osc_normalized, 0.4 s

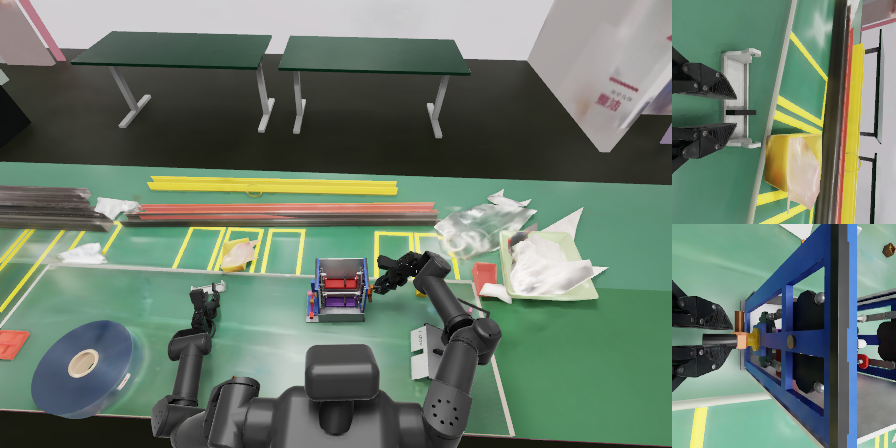R 542 -153 148, -3 50 -86, 100 6 0, 18. L 532 574 48, 84 23 -50, 27 -96 1, 31. Camera -105 0 1324, 64 2 -77, 4 -100 1

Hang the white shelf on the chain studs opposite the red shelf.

[0.000, 0.000, 0.000, 0.000, 0.000, 0.000, 0.81, 0.117, 0.031, -0.069, 0.000, 0.000, 0.000, 0.40]
